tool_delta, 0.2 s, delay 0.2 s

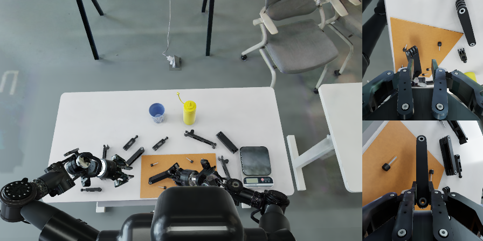R -64 1189 258, -67 68 29, -37 -65 66, 20. L -232 1127 251, 54 84 7, -23 6 97, 34. Camera 1272, -1 91 41, 100 1 0

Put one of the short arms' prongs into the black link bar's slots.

R474472504537512565488 L597512439498521519499
